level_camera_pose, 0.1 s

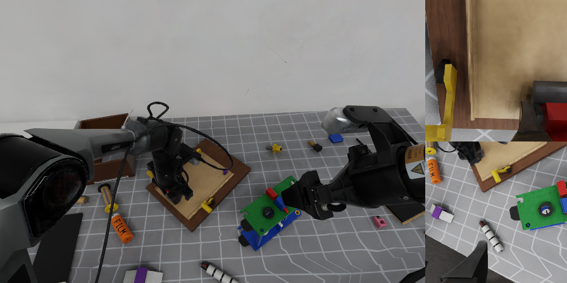R 143 317 176, -46 83 31, 87 34 36, 100. L -127 564 307, -6 99 -10, 75 -2 -66, 30. Camera 597, -2 75 66, 100 3 0
R536579294454583531587534536100 L468641327494599490575498434030

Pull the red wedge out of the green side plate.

L471636334499600499582500443000
